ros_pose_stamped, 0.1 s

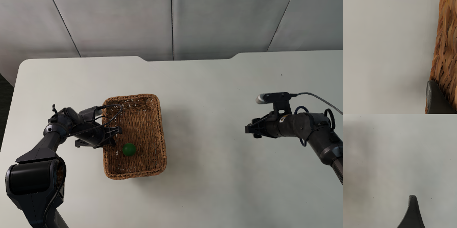R 344 -213 199, 36 25 -90, 17 -97 -20, 57. L 347 259 77, 1 -37 -93, 12 -92 37, 11. Camera 4 50 1036, 42 0 -91, -2 -100 -1
right_pose: {position: {x: 0.3445, y: -0.2134, z: 0.1988}, orientation: {x: -0.972, y: -0.063, z: -0.193, w: 0.114}}
right_gripper: {position: 0.0569}
left_pose: {position: {x: 0.3465, y: 0.2594, z: 0.0771}, orientation: {x: 0.980, y: 0.060, z: -0.006, w: 0.191}}
left_gripper: {position: 0.0106}

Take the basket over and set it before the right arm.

right_pose: {position: {x: 0.3563, y: -0.1737, z: 0.1882}, orientation: {x: -0.982, y: -0.050, z: -0.132, w: 0.130}}
right_gripper: {position: 0.0559}
left_pose: {position: {x: 0.3571, y: 0.2148, z: 0.0885}, orientation: {x: 0.980, y: 0.053, z: 0.009, w: 0.192}}
left_gripper: {position: 0.0000}
